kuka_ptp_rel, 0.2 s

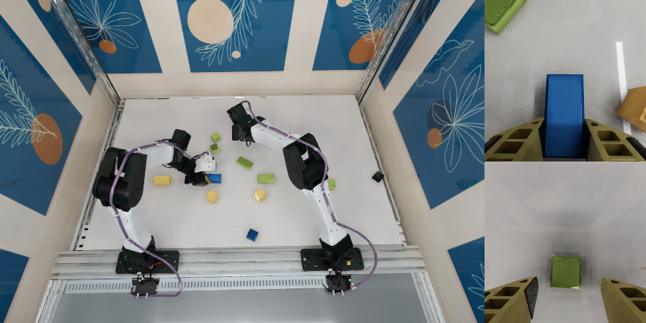R joints 35 135 107 -31 19 28, 504 -28 44, 58 1 -81, 2 -100 0, 54. L joints -15 107 60 -33 37 72, 305 120 28, -2 -61 -79, -100 1 2, 31. Camera -176 -5 939, 52 -1 -86, -2 -100 0

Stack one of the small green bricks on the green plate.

R: PTP_REL {A1 -0.05, A2 0.02, A3 -0.01, A4 0.14, A5 0.03, A6 -0.20}
R: GRIP(54.1)
L: PTP_REL {A1 -0.10, A2 -0.04, A3 0.02, A4 0.07, A5 -0.04, A6 -0.27}
L: GRIP(26.4)
